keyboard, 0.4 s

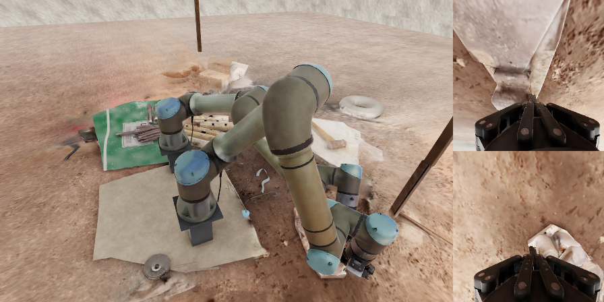R 436 845 422, 7 99 14, -80 -3 61, 0. L 438 842 496, -9 83 -55, 99 4 -10, 0. Camera 732, 0 60 80, 100 0 0

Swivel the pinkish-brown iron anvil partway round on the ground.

R> d2 r2 s2 L> d6 f3 w3
